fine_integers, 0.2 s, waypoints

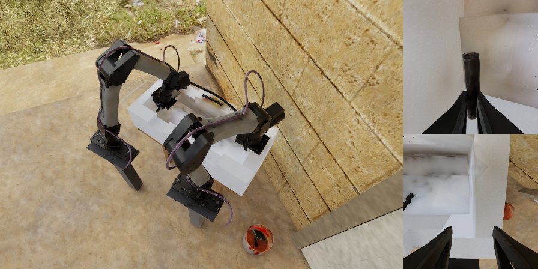R 230 -313 578, 18 -1 -98, -9 -100 -1, 49. L 280 159 461, -7 34 -94, -11 -94 -33, 11. Camera -252 -374 1401, 45 26 -85, 50 -87 0
23010,-31309,57788,-31248,1359,-2772,4923,28031,15897,46083,-27945,1377,1287,1068

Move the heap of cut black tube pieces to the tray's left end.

23010,-31309,57788,-31248,1359,-2772,5008,29083,16178,46579,-27900,1366,337,730
